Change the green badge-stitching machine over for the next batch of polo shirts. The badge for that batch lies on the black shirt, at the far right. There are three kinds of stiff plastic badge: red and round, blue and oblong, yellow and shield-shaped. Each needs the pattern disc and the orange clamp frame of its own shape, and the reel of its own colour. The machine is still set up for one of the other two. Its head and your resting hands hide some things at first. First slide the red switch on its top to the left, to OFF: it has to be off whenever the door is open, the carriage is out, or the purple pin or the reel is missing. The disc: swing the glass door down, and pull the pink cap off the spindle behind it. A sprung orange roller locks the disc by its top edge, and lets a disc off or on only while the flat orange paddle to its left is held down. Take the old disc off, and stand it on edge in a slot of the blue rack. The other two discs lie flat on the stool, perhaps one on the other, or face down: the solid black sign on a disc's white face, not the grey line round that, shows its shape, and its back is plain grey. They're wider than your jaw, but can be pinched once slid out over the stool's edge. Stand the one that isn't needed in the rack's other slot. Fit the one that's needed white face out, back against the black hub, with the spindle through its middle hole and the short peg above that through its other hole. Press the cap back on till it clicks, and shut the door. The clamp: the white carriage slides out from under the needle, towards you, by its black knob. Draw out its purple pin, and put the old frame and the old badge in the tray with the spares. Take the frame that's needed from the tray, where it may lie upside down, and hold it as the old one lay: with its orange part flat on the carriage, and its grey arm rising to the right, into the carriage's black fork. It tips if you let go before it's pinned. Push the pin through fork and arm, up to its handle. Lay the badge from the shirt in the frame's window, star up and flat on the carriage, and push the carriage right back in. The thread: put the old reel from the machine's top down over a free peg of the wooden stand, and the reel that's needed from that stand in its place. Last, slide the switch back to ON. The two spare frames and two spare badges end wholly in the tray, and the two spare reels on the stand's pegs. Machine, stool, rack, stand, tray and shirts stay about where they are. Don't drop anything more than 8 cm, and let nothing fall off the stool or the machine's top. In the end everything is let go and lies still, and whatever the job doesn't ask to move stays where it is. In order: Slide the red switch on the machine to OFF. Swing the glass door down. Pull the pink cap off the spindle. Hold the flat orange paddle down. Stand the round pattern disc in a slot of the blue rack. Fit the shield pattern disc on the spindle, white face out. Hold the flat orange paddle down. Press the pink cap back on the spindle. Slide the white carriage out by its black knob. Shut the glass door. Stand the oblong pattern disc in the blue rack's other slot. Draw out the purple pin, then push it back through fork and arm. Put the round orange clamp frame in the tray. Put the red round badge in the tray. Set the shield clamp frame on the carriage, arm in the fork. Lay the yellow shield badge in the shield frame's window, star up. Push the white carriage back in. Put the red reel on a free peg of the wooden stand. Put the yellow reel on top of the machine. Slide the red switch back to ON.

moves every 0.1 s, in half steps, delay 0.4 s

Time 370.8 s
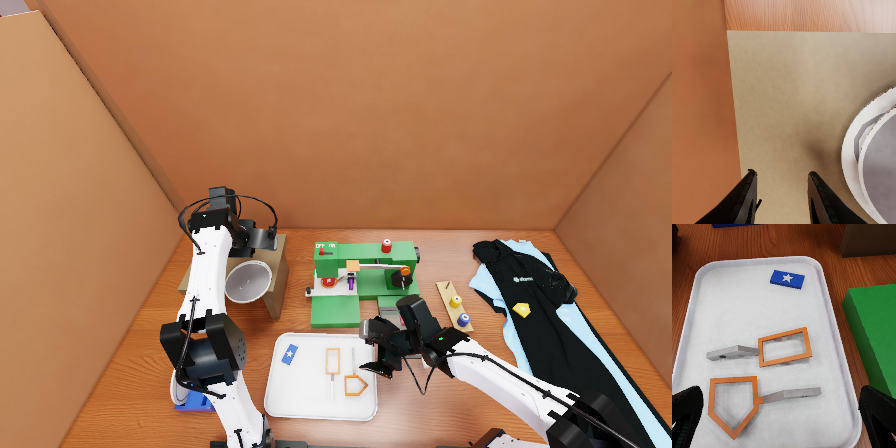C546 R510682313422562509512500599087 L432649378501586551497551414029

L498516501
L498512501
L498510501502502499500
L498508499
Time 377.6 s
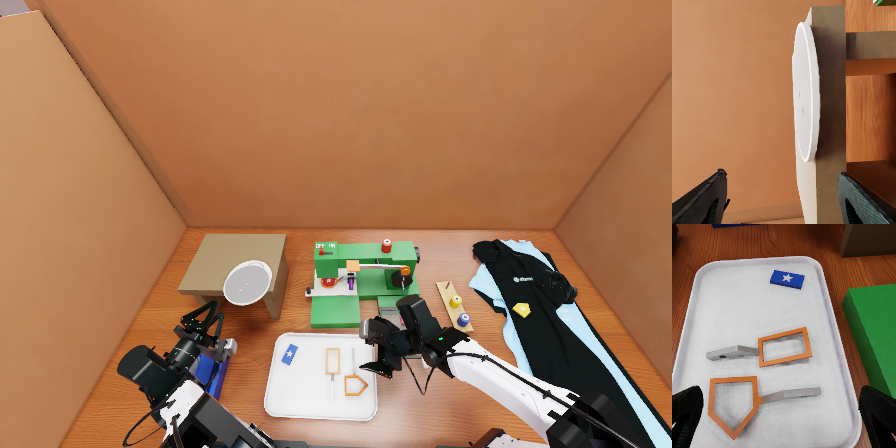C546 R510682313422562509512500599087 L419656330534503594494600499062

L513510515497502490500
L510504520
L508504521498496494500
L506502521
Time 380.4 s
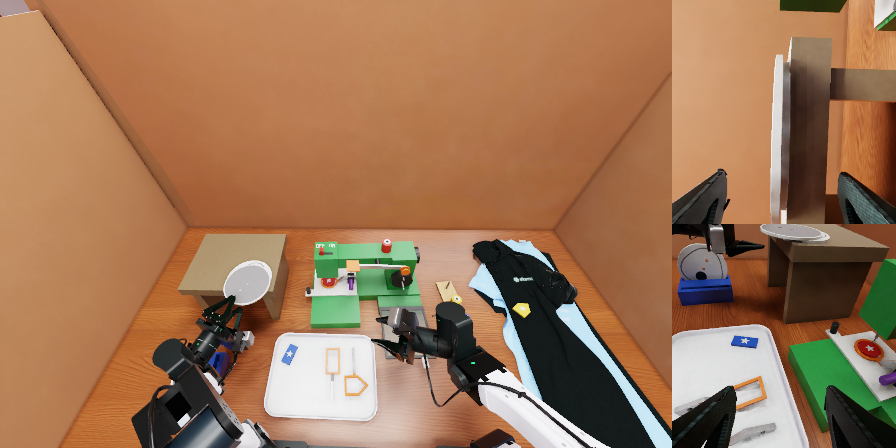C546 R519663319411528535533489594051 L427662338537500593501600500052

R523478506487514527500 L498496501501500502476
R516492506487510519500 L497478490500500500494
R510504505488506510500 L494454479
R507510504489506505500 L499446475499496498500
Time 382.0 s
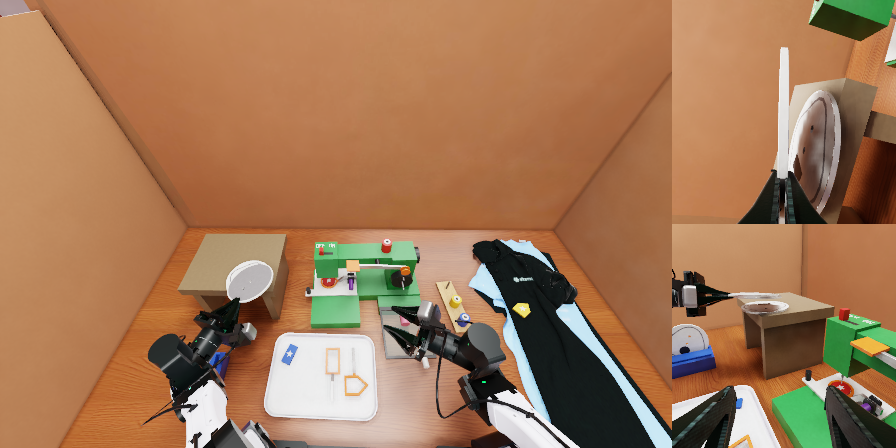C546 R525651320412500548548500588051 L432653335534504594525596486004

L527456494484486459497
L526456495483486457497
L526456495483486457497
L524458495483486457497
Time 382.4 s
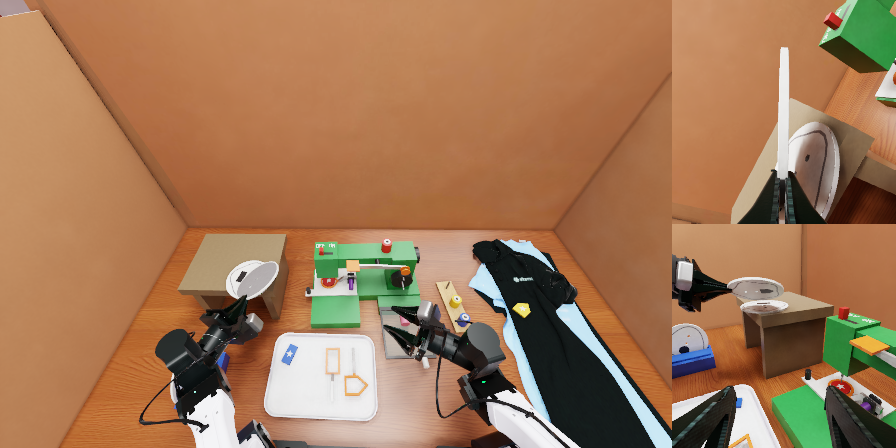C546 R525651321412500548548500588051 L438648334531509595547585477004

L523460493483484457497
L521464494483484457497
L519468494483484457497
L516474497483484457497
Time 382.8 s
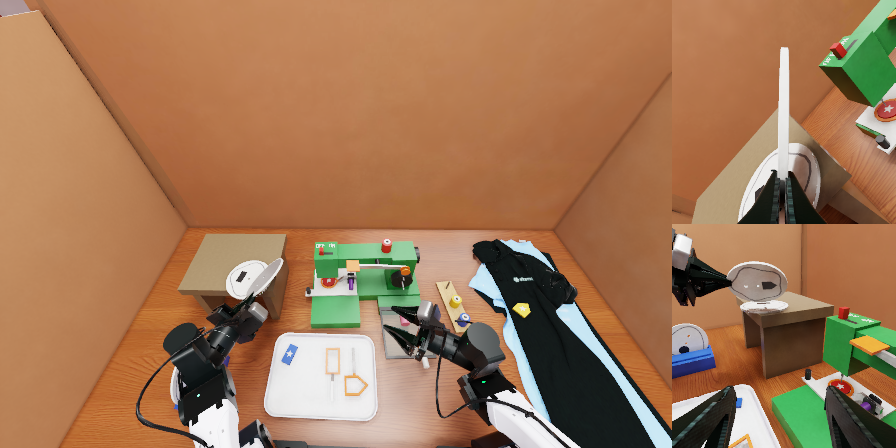C546 R525651321412500548548500588051 L444644334529514595566569469004

L516478497483484457497
L514484498483486457497
L512490499483486457497
L506506498484486461497
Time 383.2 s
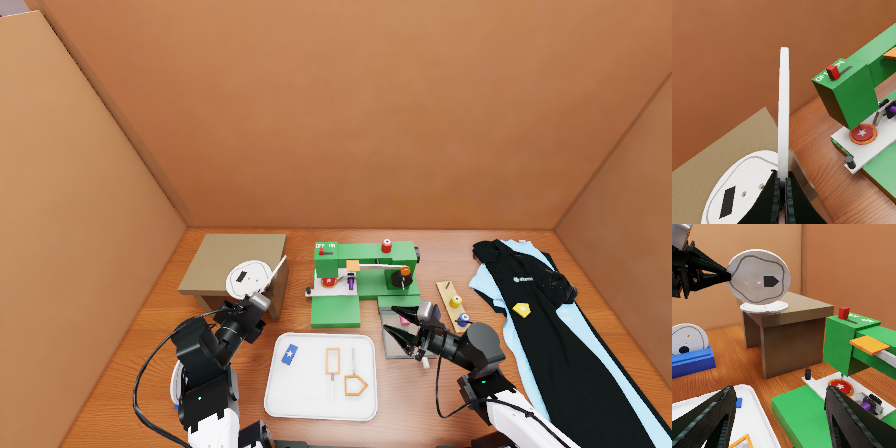C546 R525651321412500548548500588051 L449641333528519594581548466004

L506520498484488467497
L504530499484492473497
L504540499483494478497
L505542496486496481497
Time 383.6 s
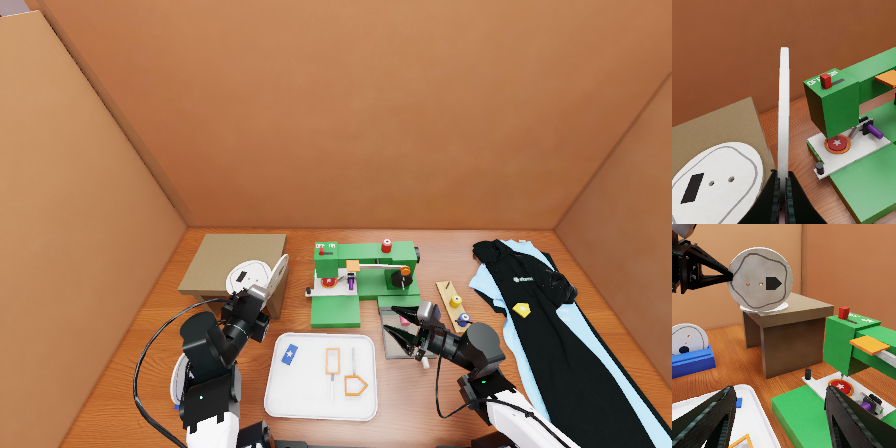C546 R525651321412500548548500588051 L452641333527524593591525467004

L506530498489498484497
L504514499494498487497
L504502501499498490497
L504494501502500491497
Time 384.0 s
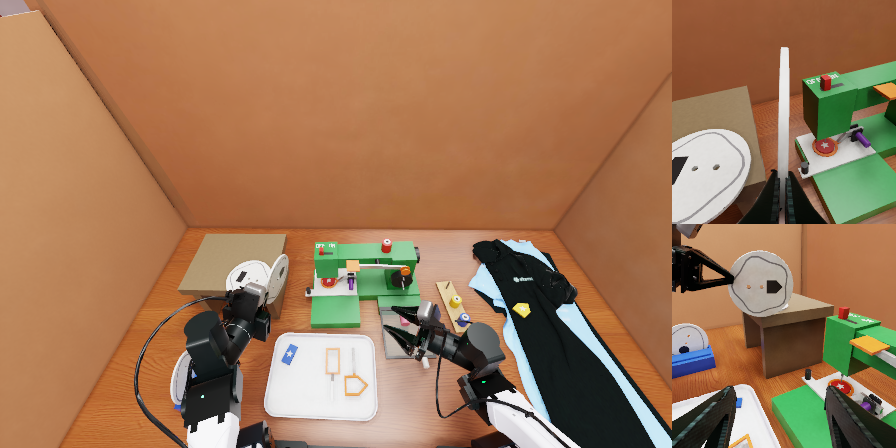C546 R525651321412500548548500588051 L452643333526527593595510471004

L504490501502500493497
L502486501503500495497
L502486501
L504484501
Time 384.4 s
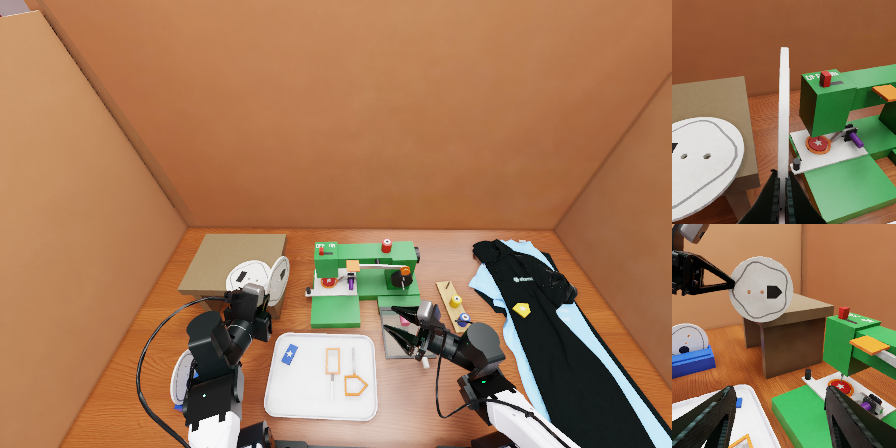C546 R525651321412500548548500588051 L453645333526528592596503472004

L504484501506502500497
L504482499507502502497
L502484499507502502497
L502484499505502503497
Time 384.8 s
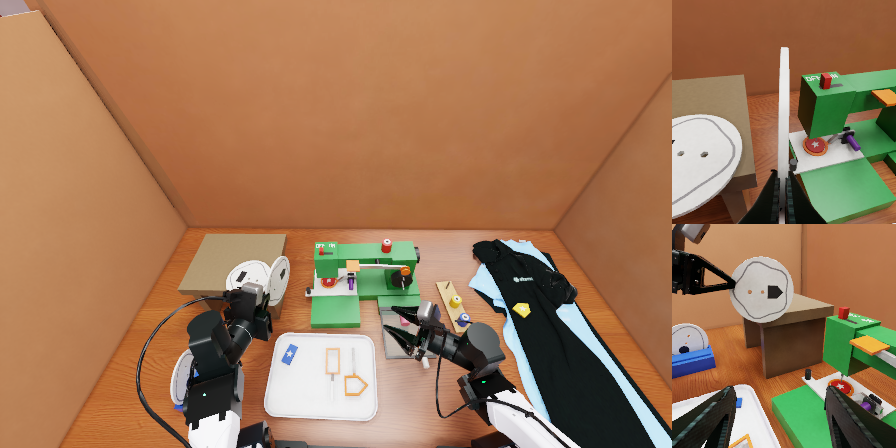C546 R525651321412500548548500588051 L453645333526528592596499473004

L502486499
L504488499
L504494499
L502496499
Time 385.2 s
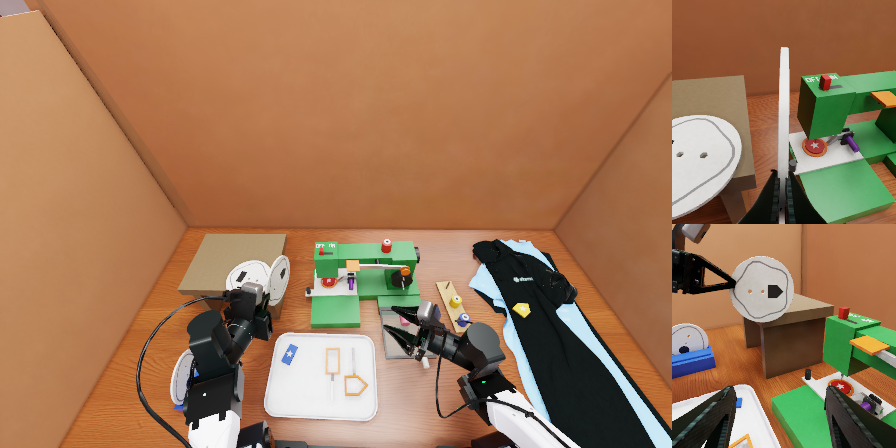C546 R525651321412500548548500588051 L453645333526528593596499473004

hold
hold
hold
hold
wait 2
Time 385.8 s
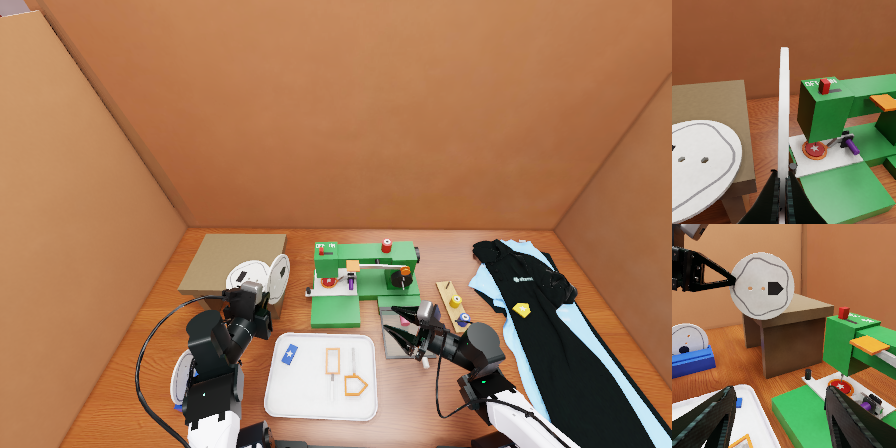C546 R525651321412500548548500588051 L453643333526527593596499473004

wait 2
R498490507494504500495 L515490495502504508497
R494478516486508502495 L529480493505510515497
R496466530480516504494 L541492492499516525497
R497444540479522506500 L542508494495518533497
R501442546475528507494 L539520497494518537497
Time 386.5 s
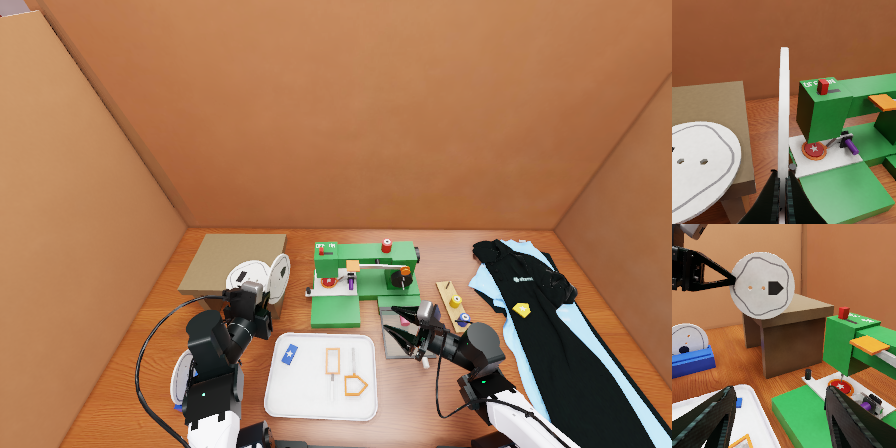C546 R525652321412501548548501588049 L453643333527526593596500472004

R501444546473530508495 L533522499495518539497
R501446546471532508500 L539528499493518542497
R500446544471534508500 L547530497493518542497
R500448542474532510500 L558530493495516539497
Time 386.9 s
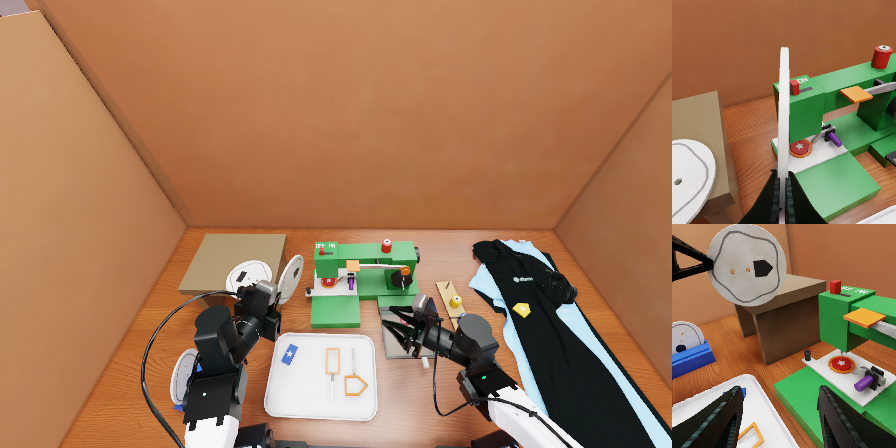C546 R525654324416512553554515583042 L462641332535530589591511460004

R499452538476530509500 L561530495496510535497
R499458534478526509500 L551530496496504528497
R498458530479524508500 L548530499497498524497
R496456528479524508500 L549528498495496520497
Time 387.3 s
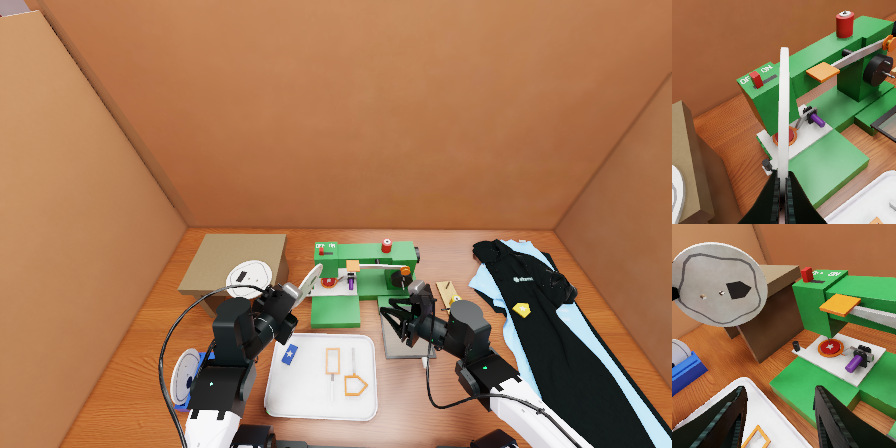C546 R525651329424523560565530570039 L472644330542540582580526446004

R495456524481522508500 L552524499497494518497
R493454525479524508500 L546534499496492516497
R493454525475528507500 L541546496494490516497
R492456523481522508500 L521542500493488512497
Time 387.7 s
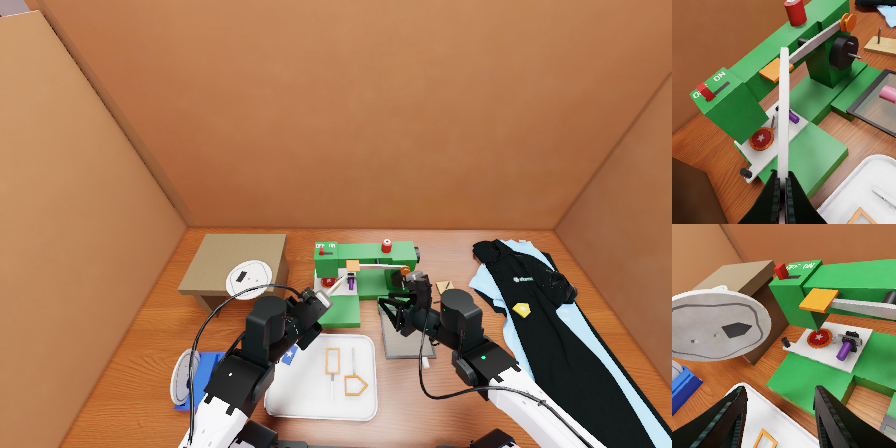C546 R524650333431533565572541556039 L486648328545548575569535436004

R492454523482526509500 L501530504494486508497
R492458521476528509500 L488516508499486502497
R487456520469530509500 L487512506498488501497
R488452522469532509500 L488514503498490501497
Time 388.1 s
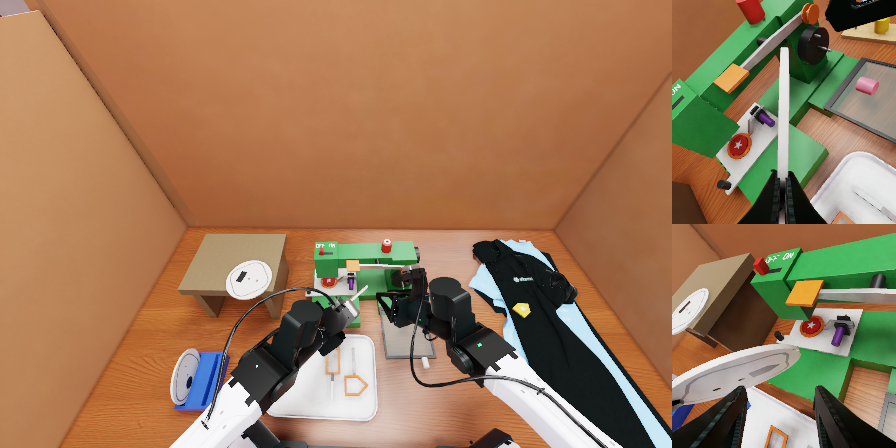C546 R523649335438544565577549541039 L497653325545554571561540432004

R487452520470534511500 L490514501496492501497
R487456519470534511500 L490516501496492501497
R486458515470534511500 L492516500497494503497
R483460513470534511500 L494516500497496503497
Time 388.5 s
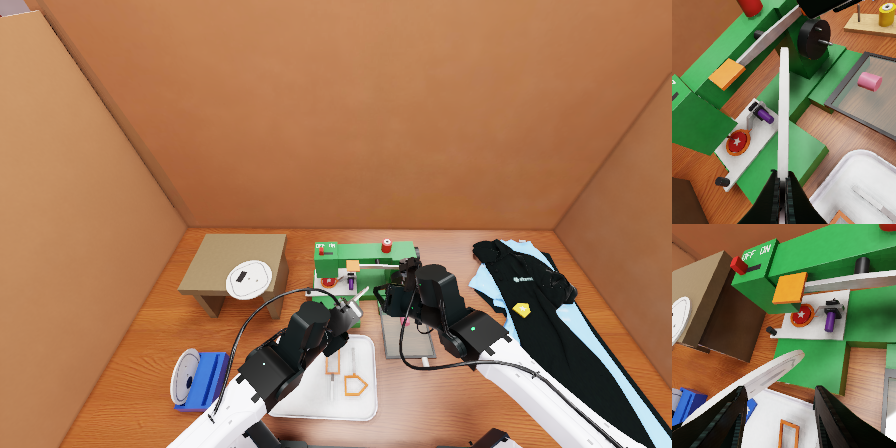C546 R522648337446556563582554521039 L498654326542554572562541433004

R482462511470534511500 L495514497
R480464510470534511500 L497514497
R479466506469534509500 L499512498
R478468504469532509500 L499510498
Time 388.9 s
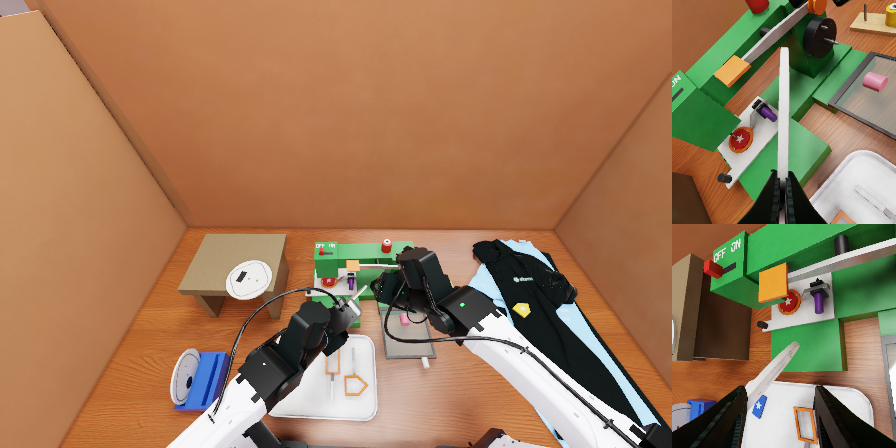C546 R520646338456570557583556496039 L497654326540554574564540435004

R478470502470532511500 L499506498
R477472500470532511500 L499504498
R476476495468532511500
R472478491468532511500
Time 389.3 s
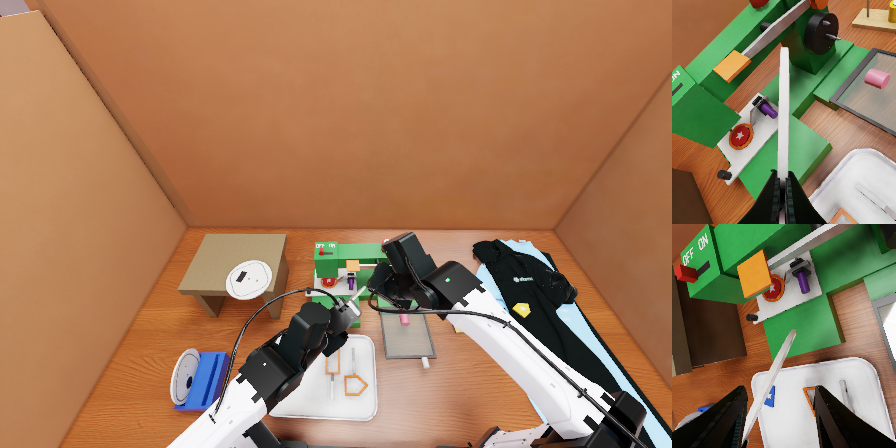C546 R518645338464581546580552472039 L496655326539555574565540435004

R472484491472528510500
R473490493478524511500
R476496497486516510500
R481500499494510508500
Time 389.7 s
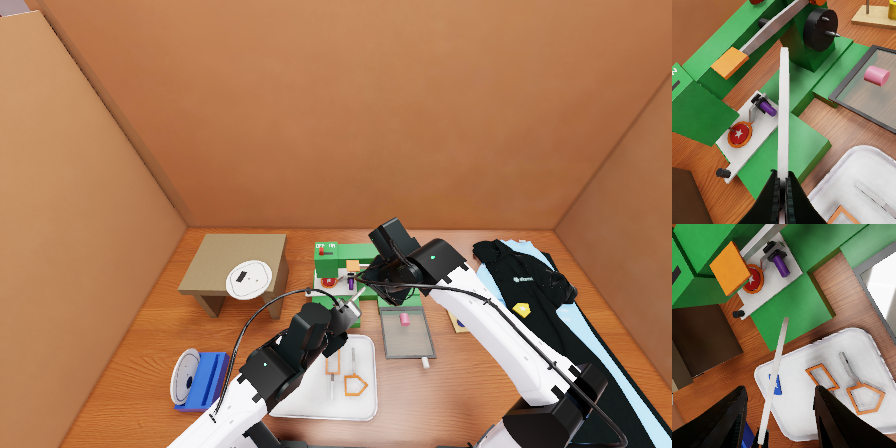C546 R517644337470589534574544449039 L496656326539556573564540435004

R485500500498504507500
R486504502
R489512499
R491518498498502501500
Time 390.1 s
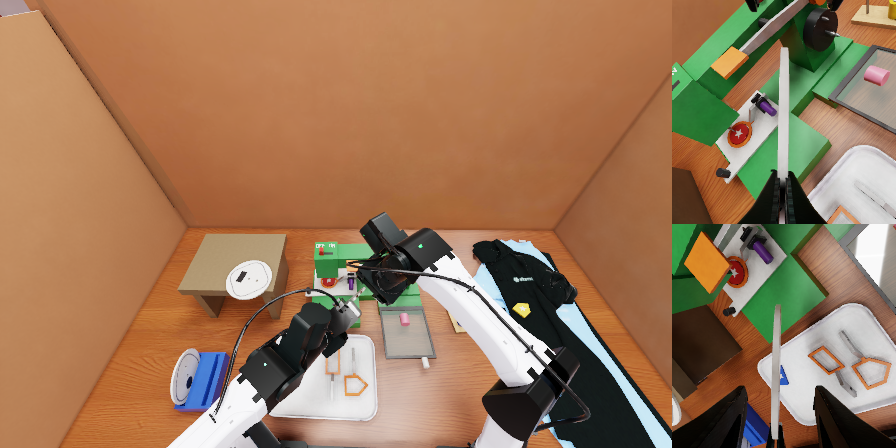C546 R515646337472592526566539436039 L496656326539556573564540435004

R493512496
R494502495
R494498493
R494496493
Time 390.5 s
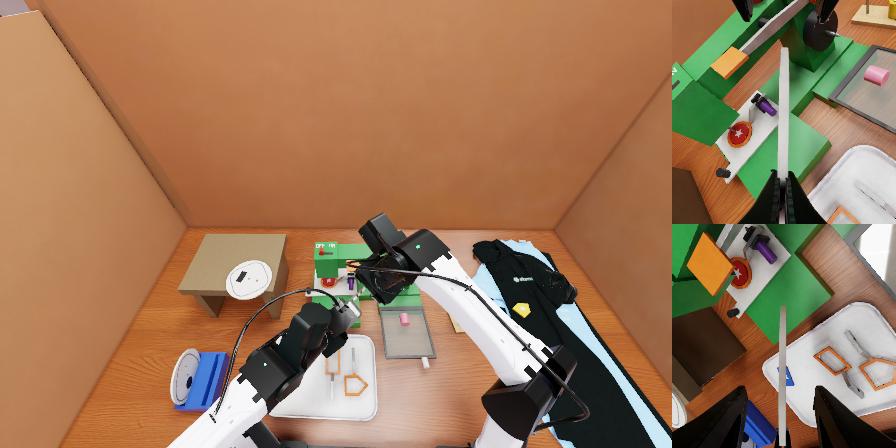C546 R513647338470592527565540435039 L496656326539556573564540435004

R494498493
R494496493
R496496495
R497496497
R499496498
R499496498
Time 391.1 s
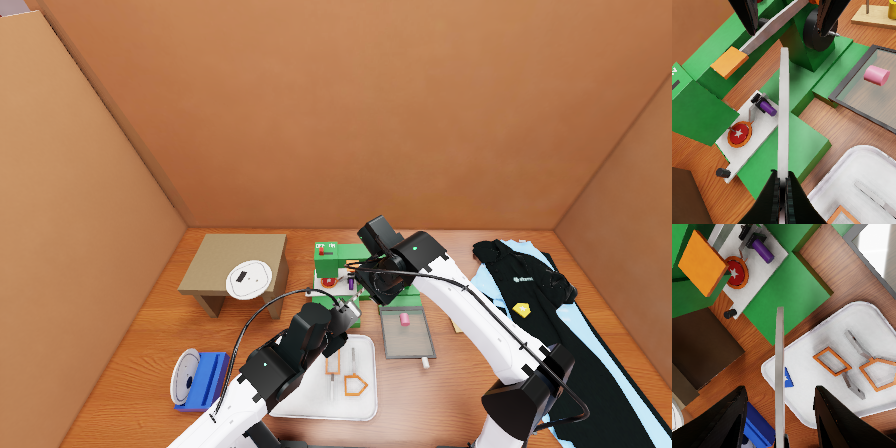C546 R513648338471592526565539435039 L496656326539556573564540435004

R499496498
R499496498
R499496498
R502496499
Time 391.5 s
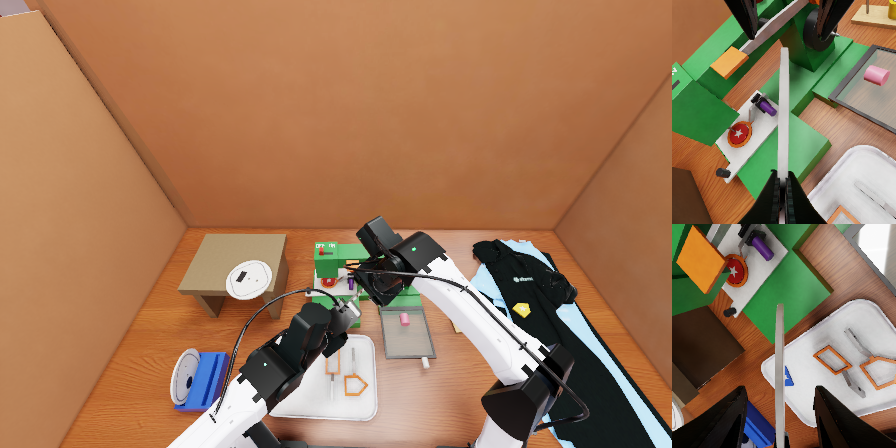C546 R512648337470592526564539434039 L496656326539556573564540435004

R502496499
R502496499
R502496499
R502496499
R497510505
R494522508
R493532510
R495526506
R495522506
R495522506
R493524506
R493524506
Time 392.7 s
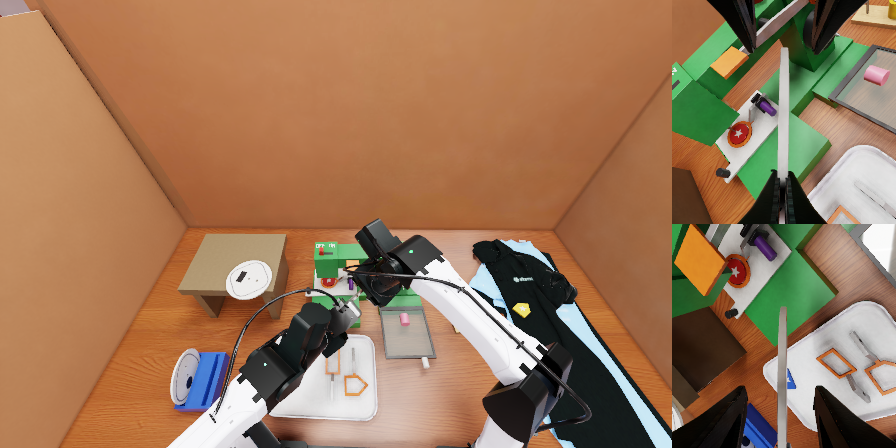C546 R511651338470591527564541435039 L496656326539556573564540435004

R493526506
R493528504
R495526504
R495520504
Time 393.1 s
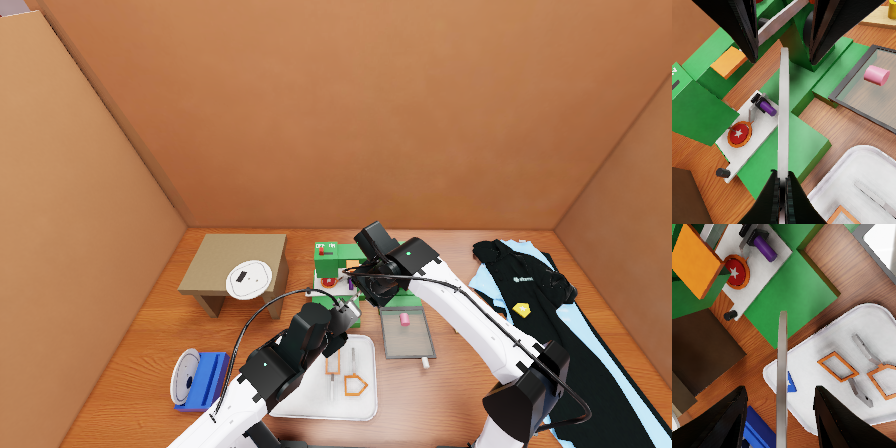C546 R511653339469591527564541435039 L496656326539556573564540435004

R497516503
R497516503
R497516503
R497518503
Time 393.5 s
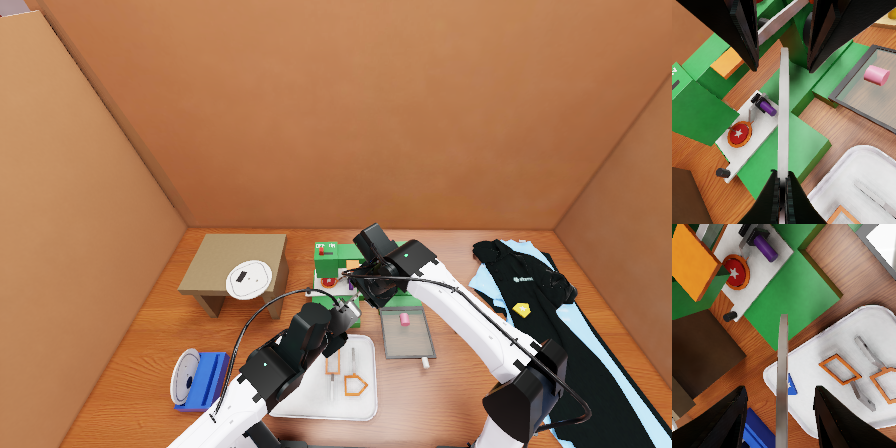C546 R510655340469591528564541435039 L496656326539556573564540435004

R497516503
R496516501497500497461
R498514501499500496461
R498510501499500498487
R501506502
R501504502 L502496501
R501504502 L502496501
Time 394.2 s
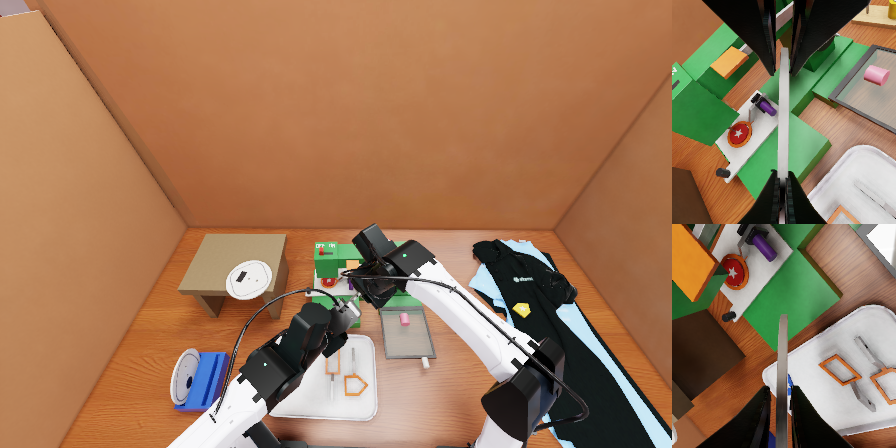C546 R510656340469591527564541435009 L496656326539556573564540435004

R501504502 L502496501
R501504502 L502496501
R501504502 L502496501
L502496501
L502496501
L502496501
L502496501
L502496501
L502494501
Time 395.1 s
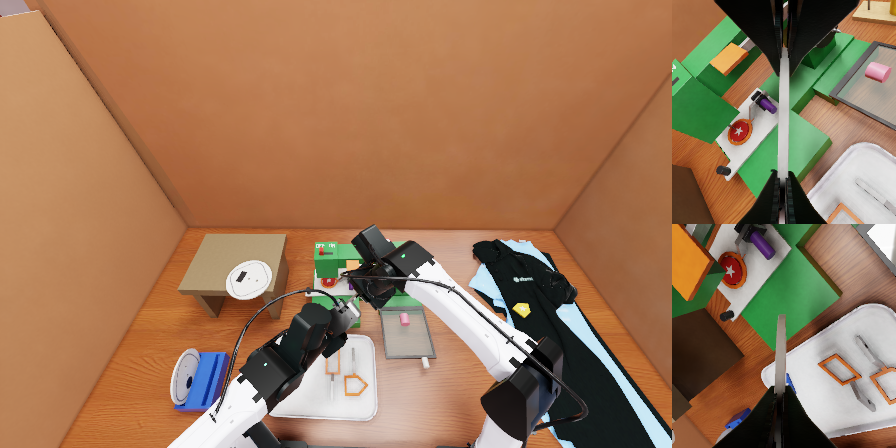C546 R510657340469591527564541435005 L496657326538556573564541435004

L502494501
L502496501
L502496499
L502496499
L502496499501500498527
L502496499501500498527
L499500498500500500517
R499484498500500506496 L495504497
R499478498500500508496 L484492480
R499478498500500508496 L472480460497498503500
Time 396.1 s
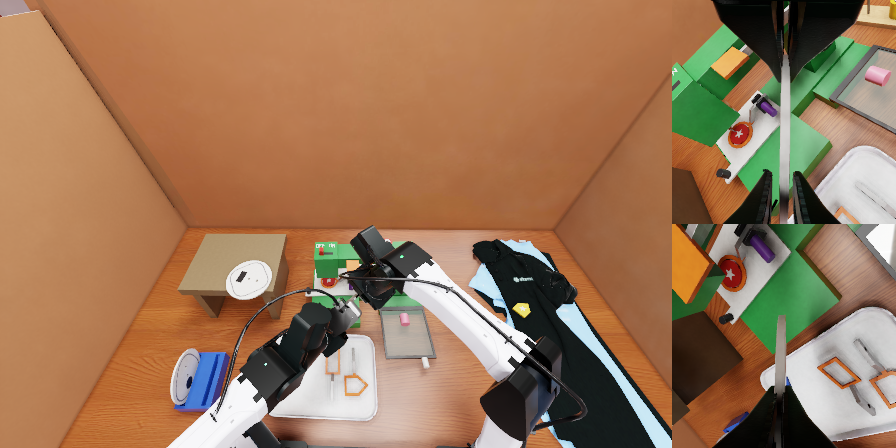C546 R510658340472592527565539435005 L496656326539555574564540435021

R526486497498502515496 L474468460
R554494499495506520496 L483462470
R579510498492508521496 L488494489499494496492
R580518495490506522496 L490524503493492498492
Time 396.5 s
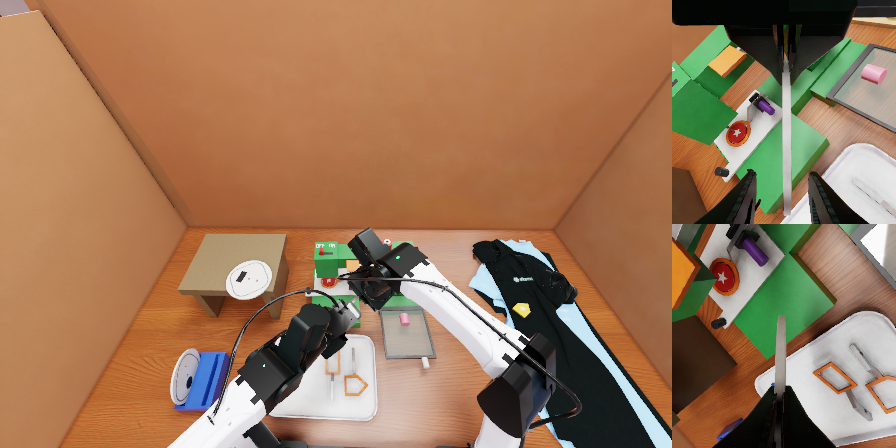C546 R510659340473593527566538435005 L495656324540557572563540434030

R572528491488504522496 L493546510490492501500
R543518490491500517496 L494548508490494503500
R543516491490500522496 L500550515486496496488
R550516494489502526496 L509546524486496487488
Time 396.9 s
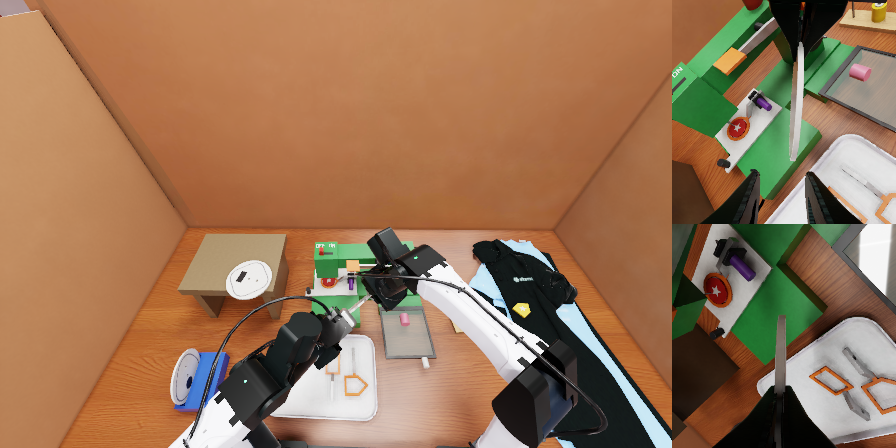C546 R519662341468591525559540430005 L493651319542556572563539433024

R562518497485504527496 L514550525485498484494
R547514497485504525496 L516554520483500484489
R529510493485502525496 L516554518483500484490
R526518490482502524496 L518548520482500482500
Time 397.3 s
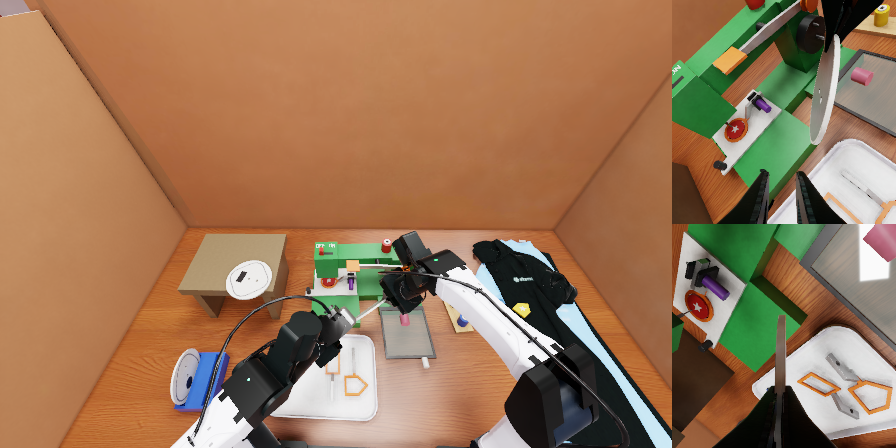C546 R529668341462590520552539424005 L494653321543554572566536434013

R528526490478502523496 L518552520482500480500
R532520503475506530496 L525558530479500473500
R534508515475508536496 L532564539476502467500
R529498521477512542496 L537544539478504467500
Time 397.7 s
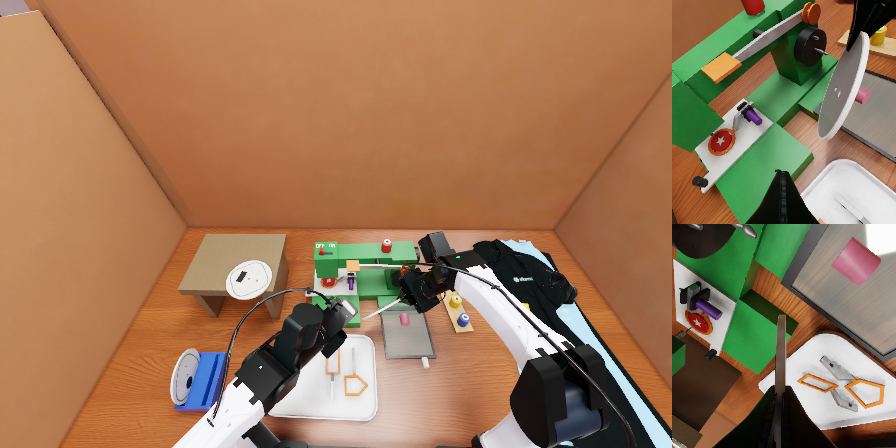C546 R538670342453587517543539419005 L498656326549552570569527433000

R521488527480512545496 L538520537482506468500
R512484528480514545496 L524510518487504479500
R510488528478514546496 L510514507488502489500
R510494528478516546496 L501508504492498494500
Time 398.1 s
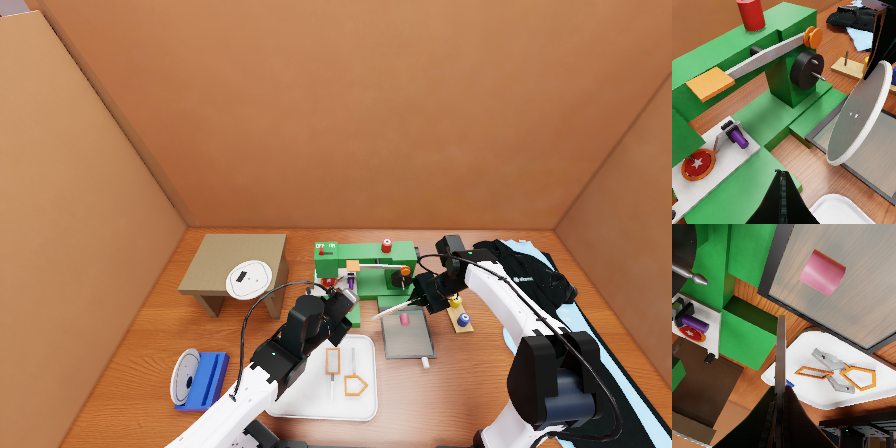C546 R546675342444582507533530411005 L503659334557545568572513431000

R512498528479518548496 L497508505495498497500
R516506527480518545496 L495508506
R520510525481516543496 L495508506
R524516524485516540496 L495506506
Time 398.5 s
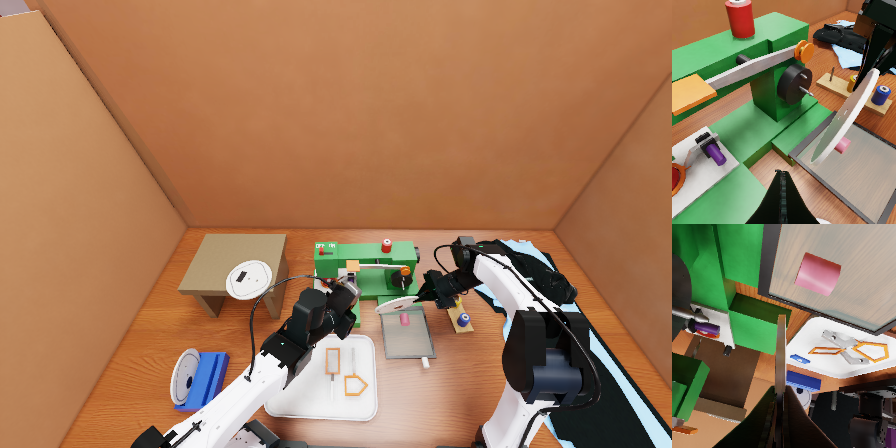C546 R550676345430571502520522404005 L508660336564542565570502429000

R528520523488514537496 L497504503
R519508522495510526496
R516506527500510523496
R513502530501508518496
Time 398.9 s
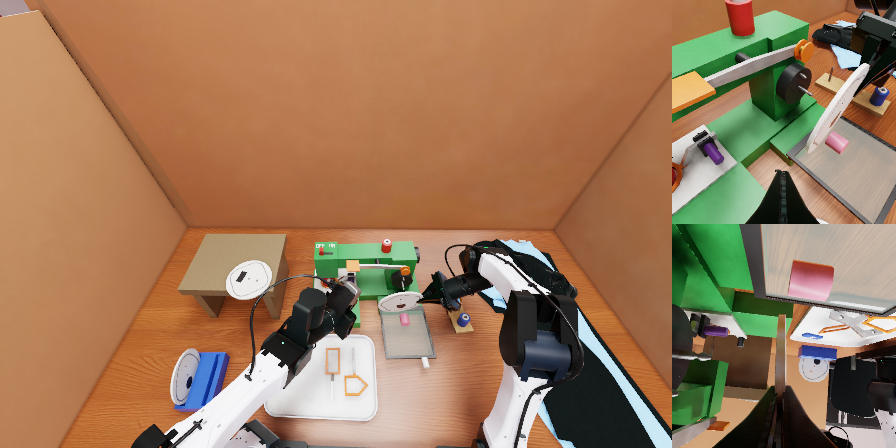C546 R554681346418557499508509401005 L508661337564542564571501429000

R515508529497508518496
R510508528498506515496
R504504528501506512496
R500500527501504510496
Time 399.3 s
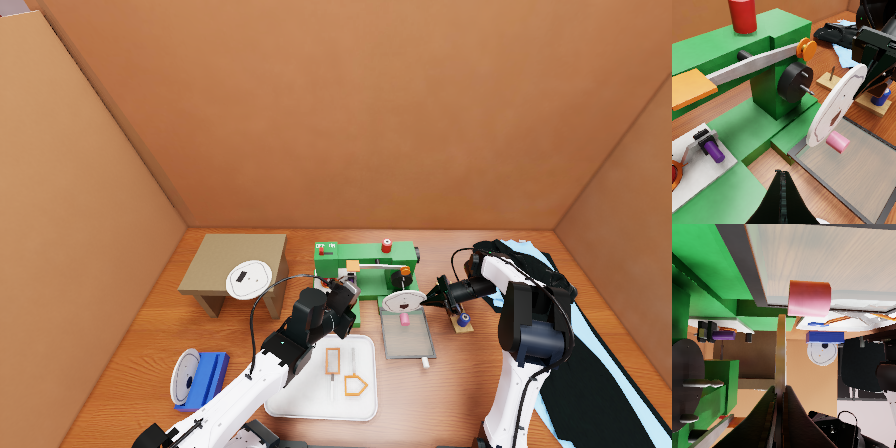C546 R557685348413549499503503400005 L508661337564542564571500430000

R498500528501504510496
R495502526498504509496
R492504523498504509496
R495498520498504509496
